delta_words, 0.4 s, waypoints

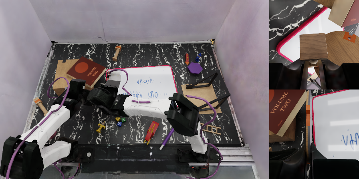R -129 775 462, -12 38 92, 97 24 3, 5. L -187 819 449, 14 76 63, 14 -65 75, 19. Camera 930, 1 86 51, 100 -1 0

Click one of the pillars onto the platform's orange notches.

R left 2 down 1 near 1 ccw 1 close 5 L left 2 down 1 near 7 tipleft 1 close 19
